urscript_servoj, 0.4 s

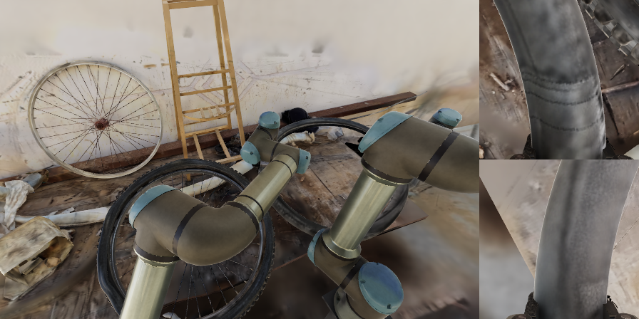R joints 15 -76 101 -123 -80 -44, 326 -827 158, 20 -6 -98, 49 87 4, 45. L joints 34 -49 60 -110 -83 -25, 586 -269 169, 20 -6 -98, 50 87 5, 44. Camera -66 118 908, 69 -28 -67, -42 -91 -4
servoj([0.2658, -1.3190, 1.7650, -2.1454, -1.4040, -0.7698]) # right
rq_move(125) # right
servoj([0.5918, -0.8570, 1.0425, -1.9284, -1.4515, -0.4291]) # left
rq_move(126) # left

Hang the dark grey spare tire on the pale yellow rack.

servoj([0.2894, -1.5217, 1.8788, -2.1686, -1.2471, -0.7620]) # right
rq_move(239) # right
servoj([0.6196, -1.0982, 1.2917, -2.0930, -1.3391, -0.4165]) # left
rq_move(239) # left
